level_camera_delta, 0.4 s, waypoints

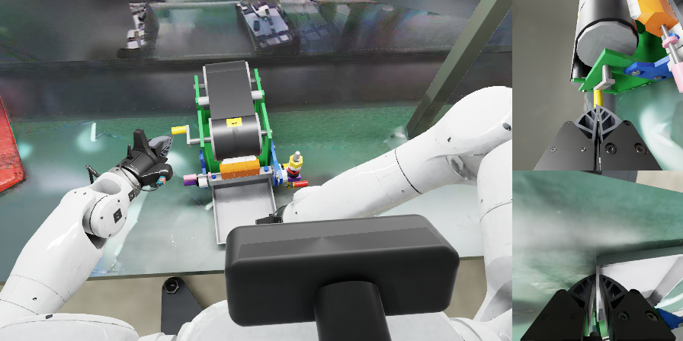R 53 852 349, -23 92 33, -97 -19 -15, 3. L -207 696 490, 37 33 87, 6 93 -37, 0. Camera 872, 0 87 50, 100 0 0

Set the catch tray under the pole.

R497501511500500500497 L500500500500500500500
